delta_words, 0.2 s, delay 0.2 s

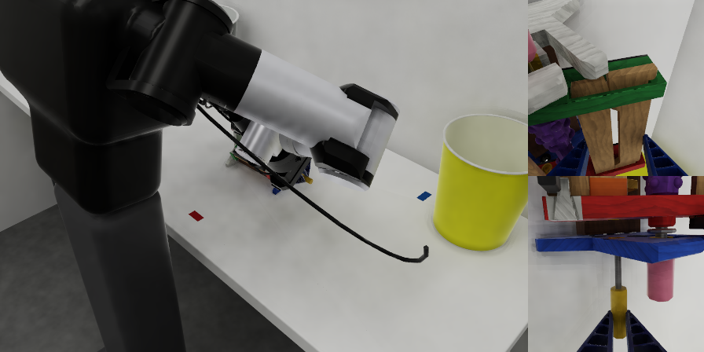R 87 763 961, 25 80 54, 56 -58 60, 12. L 23 721 1101, 66 72 21, 52 -64 57, 47. Camera 822, -1 62 78, 100 1 0

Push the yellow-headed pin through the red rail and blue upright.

R left 12 away 10 tipaway 0 close 12 L right 0 tipaway 0 close 13
